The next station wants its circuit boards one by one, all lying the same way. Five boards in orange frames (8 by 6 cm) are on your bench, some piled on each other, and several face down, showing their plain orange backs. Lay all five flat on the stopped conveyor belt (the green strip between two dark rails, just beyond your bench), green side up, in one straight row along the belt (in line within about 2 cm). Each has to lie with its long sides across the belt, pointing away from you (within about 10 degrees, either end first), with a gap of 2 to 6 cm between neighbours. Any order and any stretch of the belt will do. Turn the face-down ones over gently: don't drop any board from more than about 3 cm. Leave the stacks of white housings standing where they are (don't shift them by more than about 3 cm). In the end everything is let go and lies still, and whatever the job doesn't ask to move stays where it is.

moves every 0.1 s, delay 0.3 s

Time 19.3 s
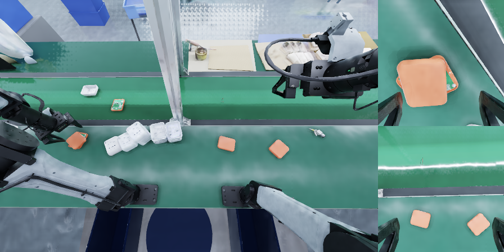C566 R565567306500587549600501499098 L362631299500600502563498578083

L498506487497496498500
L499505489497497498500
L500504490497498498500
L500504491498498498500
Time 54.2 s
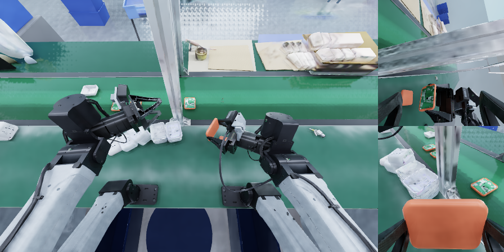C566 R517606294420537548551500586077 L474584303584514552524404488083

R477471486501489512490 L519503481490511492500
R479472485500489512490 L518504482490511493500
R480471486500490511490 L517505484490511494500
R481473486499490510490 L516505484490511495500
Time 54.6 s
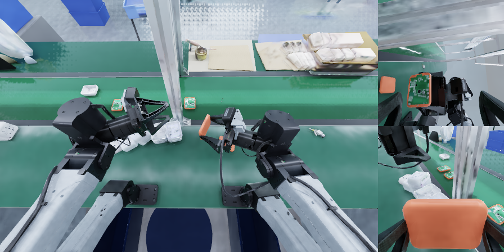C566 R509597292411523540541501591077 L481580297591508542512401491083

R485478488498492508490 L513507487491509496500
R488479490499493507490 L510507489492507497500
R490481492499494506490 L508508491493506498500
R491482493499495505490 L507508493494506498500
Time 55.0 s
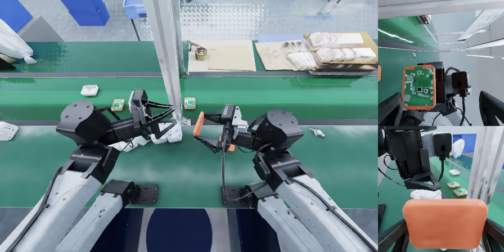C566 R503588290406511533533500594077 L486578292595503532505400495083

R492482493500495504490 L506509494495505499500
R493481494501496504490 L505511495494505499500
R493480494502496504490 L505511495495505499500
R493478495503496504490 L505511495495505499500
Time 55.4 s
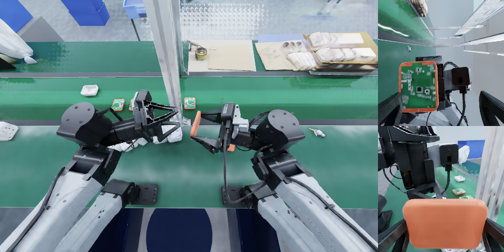C566 R501585288404507529529502596077 L488576289596501528502400497083

R493478495503496504490 L505512496494504500500
R494481496502496504490 L504513497494503500500
R496484496502497503490 L503512499495503501500
R496486496501498502490 L501513500496502501500
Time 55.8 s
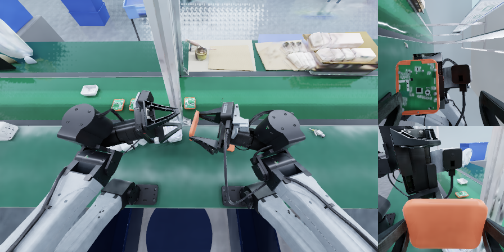C566 R500583287404505527527502596077 L489575288597499525500400498083

R497486496502498502490 L501512501497502501500
R497487497501498502490 L501512501497502501500
R497487498 L501512501497502501500
R497489498 L501510500
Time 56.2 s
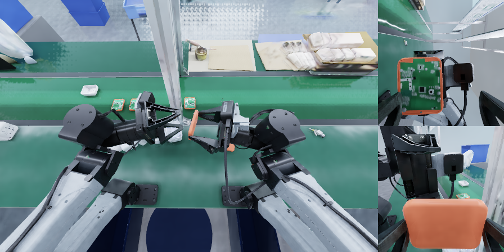C566 R499582287403503526526503597077 L490575287597499524500400499083

R498493498 L500507500
R499496499 L500504500
R500497499
R500498499
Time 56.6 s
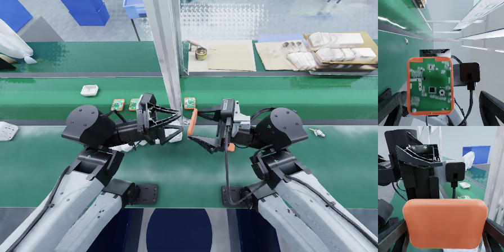C566 R499580287403502524524503597077 L490577287598500522500400501083

hold
hold
L507501501
L515502501500501500500
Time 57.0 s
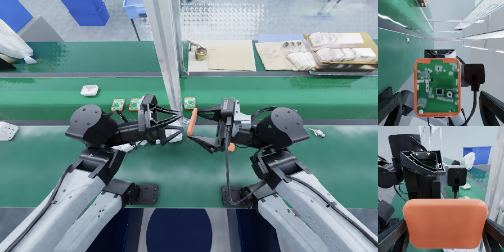C566 R498579287403502524524503597077 L490578287598501521500400502083

L518503503
L517503507499499500500
L513501508499497500500
L510499506500496500500
L505496506501496500463
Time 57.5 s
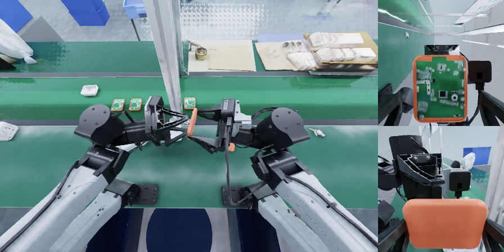C566 R498579287403501524524503597077 L495579285599501516501400502083

L502496506501496500463
L501497506500496500481
L501499505499497500487
L501499505499497500487
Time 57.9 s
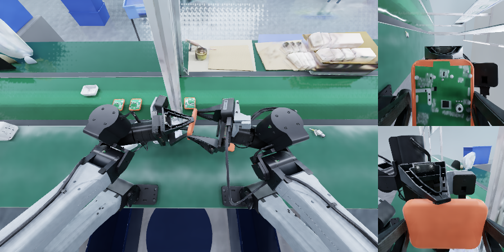C566 R498579287403502524524503597077 L498580286599501516501400501063

L501499505499497500487
R500499500501500500519 L501499505499497500490
R500499500501500500519 L501499505499497500490
R501500500500500500512 L500499505
R501503501 L499496501
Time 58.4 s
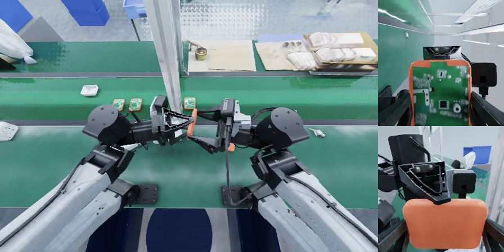C566 R498579287403502524524503597079 L498579286599501517501400501061

R503505501499500498500 L493497502501499500490
R505507500499500497500 L486499506502496500490
R505510500499500494500 L474501510504492501490
R506512501499501492500 L464503515506487502490
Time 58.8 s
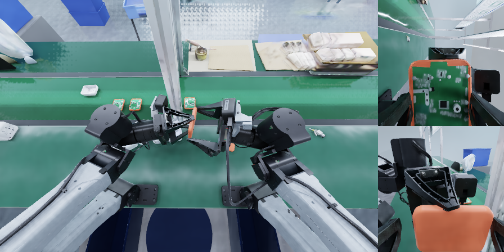C566 R498579286403501524524502597094 L498580287598502520501400503061

R506514505501502489500 L461509513507486504490
R507515508503503488500 L462514509507487505490
R507517510504504486490 L462516506507488506490
R508521512504506484490 L462517505507488507490
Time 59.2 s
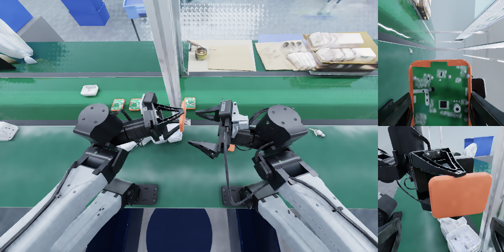C566 R499583286403510523524507597094 L490580293594503534502400501061

R510523514503506483495 L463517503508487508490
R511525515503506482500 L463518502509487508490
R512525515503505482500 L464518501509487510490
R513525514503505481500 L464520501507487511490
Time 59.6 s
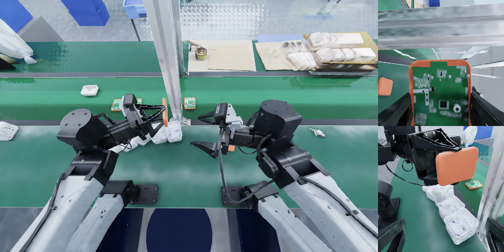C566 R501589286406525524527507596084 L476585299585507553508400499061

R515525513502505481500 L464520500507488513490
R516525512501504481500 L464520500508488515490
R516525511500503481500 L468521501507490519490
R517526511499503481500 L470520503506492523490
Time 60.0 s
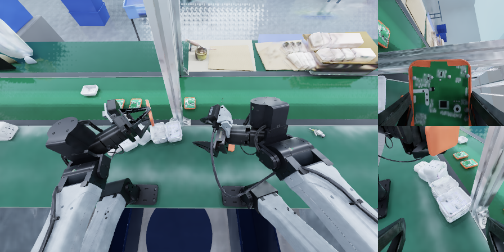C566 R504597288413543526531505595084 L462590301571512570518402498061

R518525510499502481500 L477516510504496527490
R519525508499502481500 L480508517504500530490
R521524508499501481500 L486503525503505531490
R522525507498501480500 L492503529501508531490
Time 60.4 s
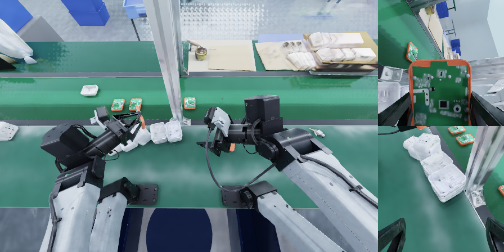C566 R508604290424559525533503594084 L451599302558523578533406503061

R522524507497501480500 L498506532499511530490
R523524506497501480500 L499509534498511528490
R524523505496500481500 L500511536498511528490
R525523504496499481500 L501514537497511527490
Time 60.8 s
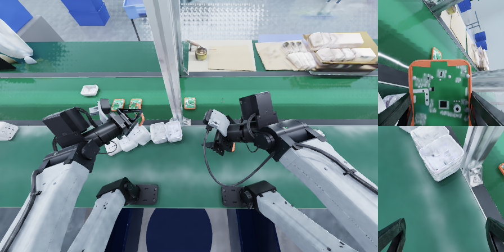C566 R513611291437574523534500594084 L448605309553544573556418509061

R525522504496499481500 L501518536497510526490
R526522504495499481500 L500520537497509525490
R528521503495499480500 L500522535496508524490
R528521503494499480500 L499522535496508524490
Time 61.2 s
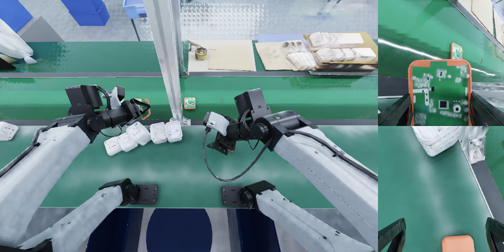C566 R519617291451586518533499594084 L449612320547564561577436507061

R529520502495499480500 L497524535496506524490
R530520502494499481500 L495525535497505524490
R531520501494498481500 L492527532497504523490
R530519502494498481500 L490526530497503522490
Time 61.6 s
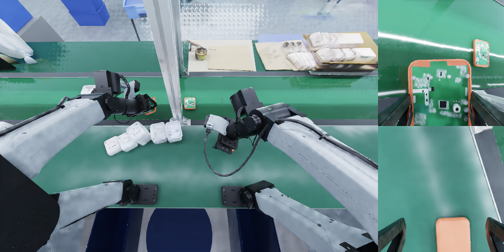C566 R525623292468594512531499595084 L451621330535579550590457503061

R523514501495499486500 L491517522498502516490
R521512500496499488500 L490514519499501514490
R519511499496499489500 L490512517500500512490
R518511499495499490500 L491513517499500511490
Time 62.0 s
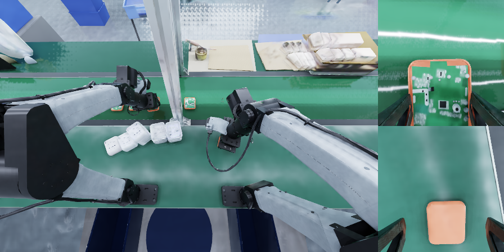C566 R532628293484599506528498596084 L450632339519588543598479500061

R517510498496500491500 L493512515499501509490
R514509498496500492500 L494508514501501507490
R512508498497500494500 L496506511501501505490
R510508497497500495500 L497505511502500503490
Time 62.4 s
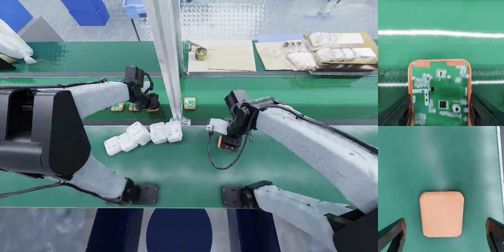C566 R536630293493600504527498596084 L447637342507591540600492501061

R510507497497500496500 L498505512502500502490
R510508496496501496500 L498504512502500502490
R509509496496501496500 L498504511502501502490
R509508496496501496500 L499502511503501502490
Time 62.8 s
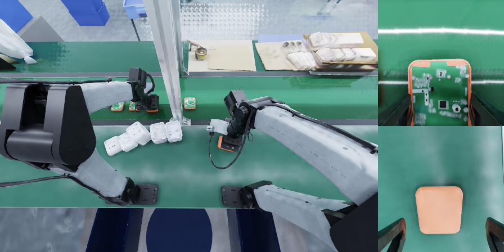C566 R538631294498600503526498597084 L445641343502592538600498501061

R508507496497501497500 L501500510
R507506496497501497500 L501499508
R506506496497500498500 L502498507
R506506496497500498500 L502499507
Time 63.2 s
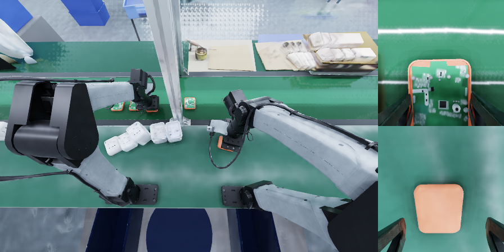C566 R539632294500600502526498597084 L444643344499592538600500502061

R506506496497501498500 L502499507
R505504496498501498500 L502499507
R504503496 L502498506
R503503496 L502498505
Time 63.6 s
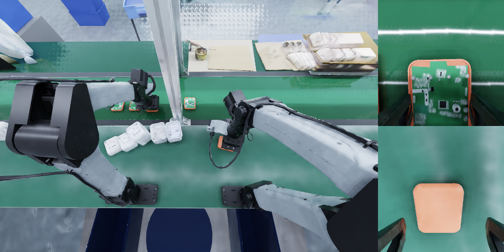C566 R539633293501600501526499597084 L444643345499592539600501501061

R502503496 L502498503
R501503496
R500502497
R500501498
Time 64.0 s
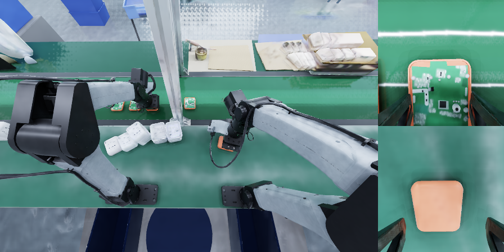C566 R540633293502600501526499596084 L444643346499592540600501501061

hold
hold
hold
R500505498 L500500500499500499519
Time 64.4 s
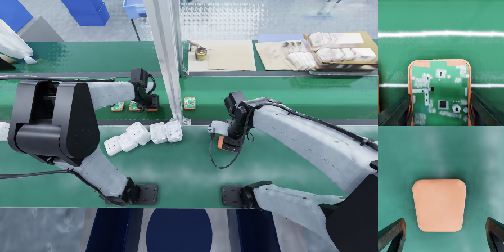C566 R540634293502600500527500596084 L444643346499592540600501501061

R499510497 L500500500499500499519
R499511497 L500500500500500500513
R498510498 L500501498
R498507498 L500502497
R498507499 L500501497
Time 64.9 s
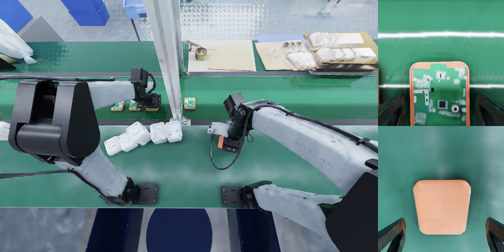C566 R540636292502600499527500596084 L444642347499591541600501501078

R498508500 L500501497
R498508501 L500501498
R498505501 L500501498
R498502501 L500500498
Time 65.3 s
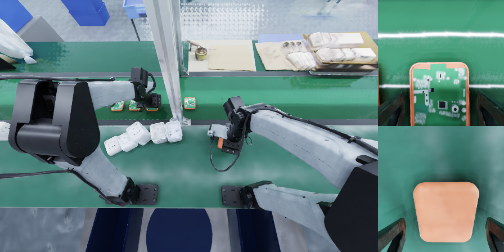C566 R541639291502600499527500596084 L444642347499591541600501501078

R498500502 L500501498
R498500502 L500501498
R498500502 L499501498
R498500502 L499501498
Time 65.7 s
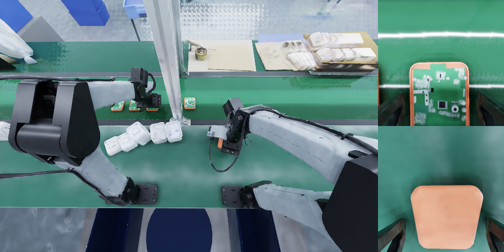C566 R541640291502600499527501596084 L444642347499591541600501501078

L499500498
L499501498
hold
hold
hold
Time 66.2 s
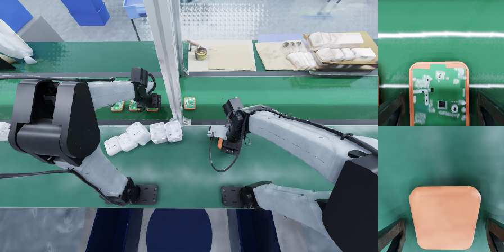C566 R541640291502600499527500596084 L444642347499591541600501501078

hold
hold
hold
hold
hold
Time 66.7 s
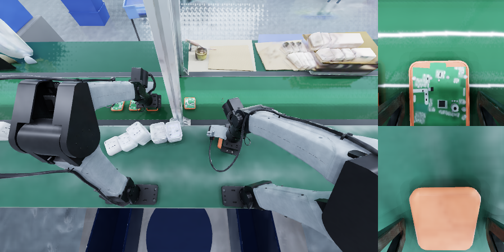C566 R540640291502600499527500596084 L444643347499592540600501501078

hold
R500500500500500500462
R500500500500500500462
R500500500500500500483
R500500500500500500487
R500500500500500500487
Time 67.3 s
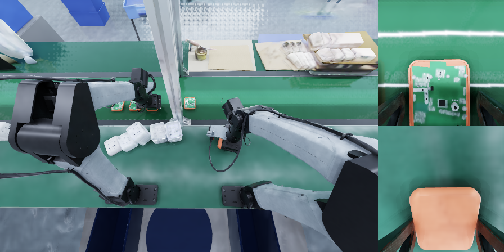C566 R540640291502600499527500596062 L444643346499592540600501501078

R500500500500500500487
R497495499500500502490 L502489497501499497500
R495489499501501504490 L505479494501499494500
R489485499502501508490 L508466488504497489520
R483481501505502512490 L512455487508495483520
R483481502505502513490 L511461488507494484510
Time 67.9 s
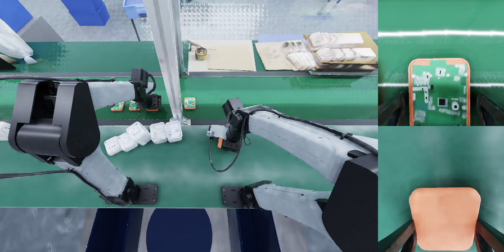C566 R540640291502600499527500596061 L444643345499592539600501501078

R480481501505502515490 L509465485506492481500
R477482499505503518490 L508468480505491478500
R481485499504502515490 L506476484504493482500
R480485497504503516490 L507471485506492481500
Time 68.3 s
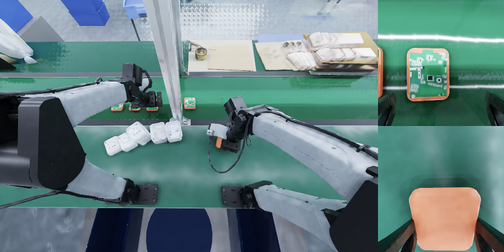C566 R537637291494600502528500596061 L448631341509589545599489502097

R478484498505503518490 L507470482506492479500
R475481498506503521490 L507466479507490476500
R474478499507503522490 L508461481509490474500
R473477498506503522490 L509464480509491473500
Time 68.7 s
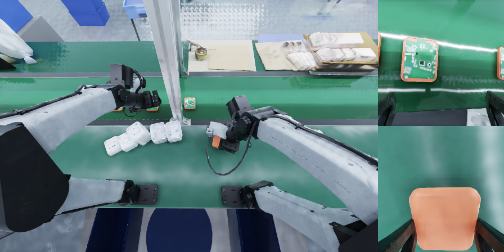C566 R532633290481598507530499595061 L449624334520584550596472509097

R474476497505502523490 L510467478508492472500
R474475497505502523490 L512469478507493472500
R474475496505501523490 L513469478507494471500
R476472496505501523490 L515469478506496471500
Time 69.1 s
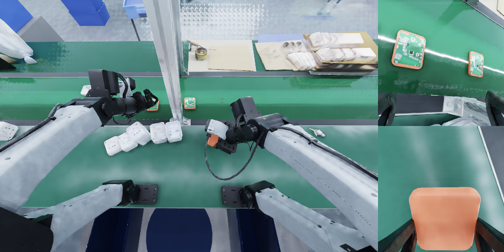C566 R525628291463591516533497594061 L450613327532573561586450514097

R476471495504501523490 L516470476505498471500
R477470495505500523490 L520471476505500470500
R478469494504500523490 L522472475504502470500
R479468492503499523490 L526473474502506471500
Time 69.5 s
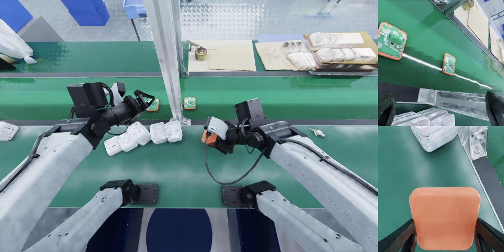C566 R518622291445580523535496594061 L454604320544556570569429513097

R480467491503498523490 L528474473501508472500
R481466489503497523490 L530476472500511473500
R482465487503496522490 L532479471498514475500
R482464486502495522490 L535481470496517478500
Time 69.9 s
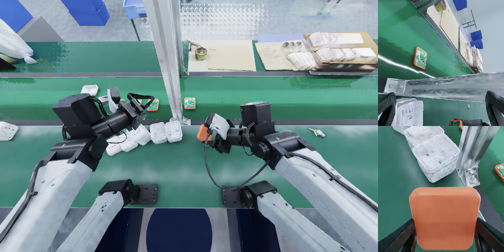C566 R512613292430565530536496593061 L460595312557536574549413505097

R483464484502494522490 L536483469495519480500
R484464482501494521490 L535484468494520482500
R485464480500493521490 L534485468493520484500
R487463479499493520490 L533487467493521486500
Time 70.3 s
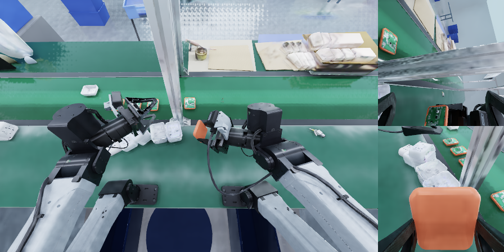C566 R507603291417545534535495593061 L468588304572519567528404498097

R489466479498493519490 L531488467493521488500
R492477482497494514490 L521492476493516491500
R494483484495495511490 L518494478493514493500
R496485487496495510490 L516494480494513494500
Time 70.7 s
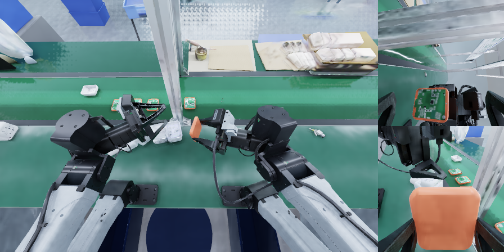C566 R502591287408524532531494595061 L479583295586509551513401495097

R497483488498496509490 L516494479496513495500
R497486489497496508490 L513495482496512496500
R498490490497497506490 L511496484496510497500
R498493492498498505490 L510497487497509498500
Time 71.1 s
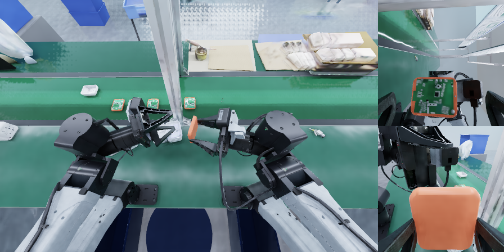C566 R500584284405512528528498596061 L485580289592504538506400498097

R499493493499498504490 L508497488498508498500
R499493495499499504490 L507496489498507498500
R500493495499499503490 L507497489498507498500
R500494495500499503490 L508497490498507498500
